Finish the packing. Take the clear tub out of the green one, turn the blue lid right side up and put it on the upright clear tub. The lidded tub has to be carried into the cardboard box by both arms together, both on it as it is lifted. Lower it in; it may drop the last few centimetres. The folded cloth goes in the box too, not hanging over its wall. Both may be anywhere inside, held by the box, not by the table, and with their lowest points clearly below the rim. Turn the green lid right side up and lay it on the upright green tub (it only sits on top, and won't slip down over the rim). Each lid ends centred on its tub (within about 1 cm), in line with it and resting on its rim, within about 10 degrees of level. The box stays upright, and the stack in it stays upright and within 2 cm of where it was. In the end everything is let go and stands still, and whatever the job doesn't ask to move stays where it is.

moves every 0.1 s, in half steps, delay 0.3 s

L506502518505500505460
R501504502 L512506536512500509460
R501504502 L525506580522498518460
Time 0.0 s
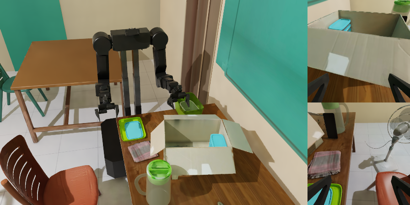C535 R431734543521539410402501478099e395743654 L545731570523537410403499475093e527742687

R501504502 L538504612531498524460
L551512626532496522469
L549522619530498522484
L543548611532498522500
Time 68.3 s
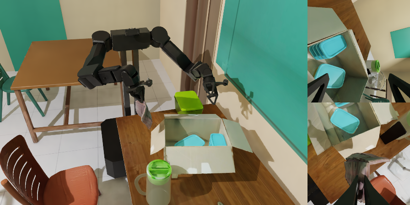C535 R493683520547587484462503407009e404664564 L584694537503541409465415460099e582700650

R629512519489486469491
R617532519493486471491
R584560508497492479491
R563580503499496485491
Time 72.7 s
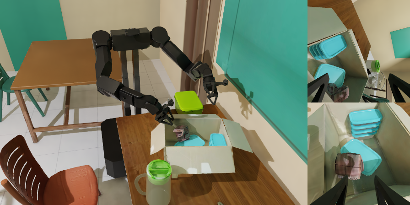C535 R524715525575564482478498403043e420683569 L584694537503541409465415460099e582700650

R470432503498500493500
R486460499
R492480498
R493490494
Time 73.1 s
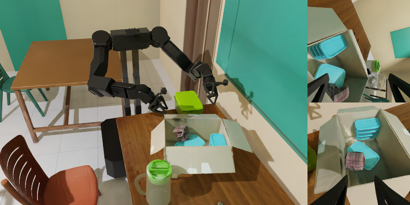C535 R518703527576563483479499402043e412682568 L584694537503541409465415460099e582700650

R491492494
R491492494
R491492494
R493492494
R497496497
hold
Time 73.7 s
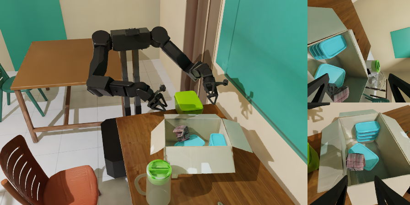C535 R518701528577562483479499402043e411682568 L584694537503541409465415460099e582700650

hold
hold
hold
hold
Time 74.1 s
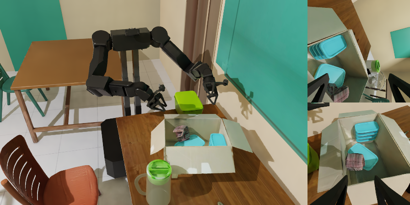C535 R517701527577562482478499402043e410682568 L584694537503541409465415460099e582700650

hold
hold
hold
hold
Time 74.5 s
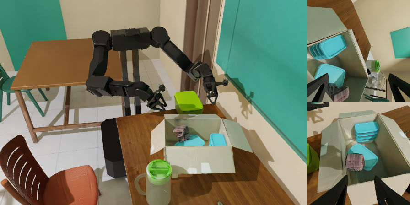C535 R517701527577562482478499402043e410682568 L584694537503541409465415460099e582700650

hold
hold
hold
hold
